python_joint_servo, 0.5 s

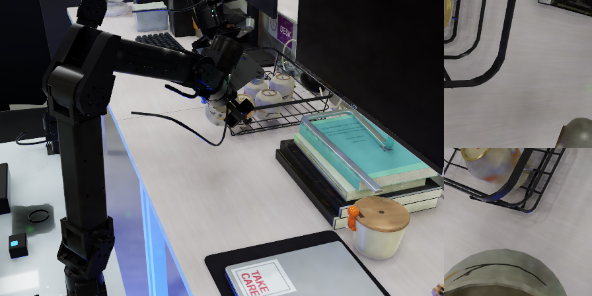R joints 33 93 69 -16 -21 22, 355 -6 167, 41 68 -60, 47 -73 -51, 66. L joints -10 115 118 -80 30 -27, 402 146 197, 12 -53 -84, 21 -81 54, 87. Camera -10 -1026 674, 29 82 -50, 94 -33 0
right.servo_j([0.568, 1.628, 1.211, -0.277, -0.366, 0.390])
right.gripper.move(0.066)
left.servo_j([-0.172, 2.011, 2.063, -1.389, 0.532, -0.475])
left.gripper.move(0.087)

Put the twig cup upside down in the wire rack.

right.servo_j([0.525, 1.707, 1.049, 0.361, -0.554, 0.715])
right.gripper.move(0.046)
left.servo_j([-0.093, 1.921, 1.852, -1.239, 0.867, -0.615])
left.gripper.move(0.088)
